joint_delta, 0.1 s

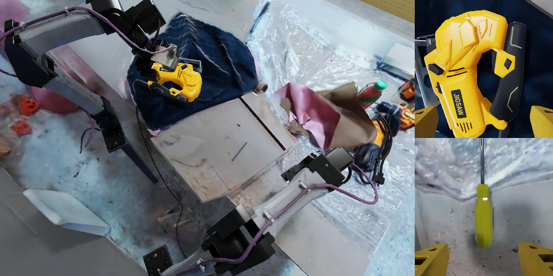R joints 6 135 125 -68 -1 2, 501 -250 94, 20 4 -98, 9 -100 -2, 54. L joints -4 74 79 -73 -1 48, 277 294 237, 37 -1 -93, -73 -62 -29, 72. Camera 164 -263 776, 21 40 -89, 89 -46 0

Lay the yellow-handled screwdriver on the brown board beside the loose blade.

R506512512476508508499 L500492476440525497501
